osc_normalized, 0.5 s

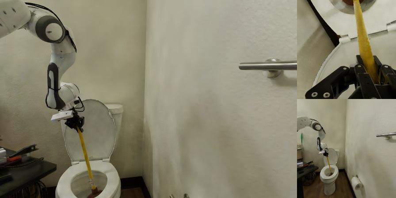R 621 14 691, 38 -21 -90, -17 94 -29, 22. Camera -291 -839 1071, 91 38 -14, 39 -92 3

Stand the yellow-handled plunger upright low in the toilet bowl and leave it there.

[0.112, -0.311, 0.048, 0.270, 0.055, -0.020, 1.00]
